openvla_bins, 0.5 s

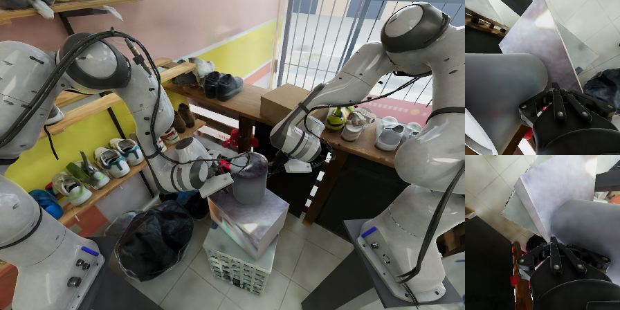R 175 96 959, -41 65 64, -87 -5 -50, 0. L -30 163 911, 39 60 70, -87 49 7, 0. Camera 624, -2 -73 -69

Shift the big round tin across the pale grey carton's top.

124 133 131 127 128 128 1 127 132 131 128 128 128 0
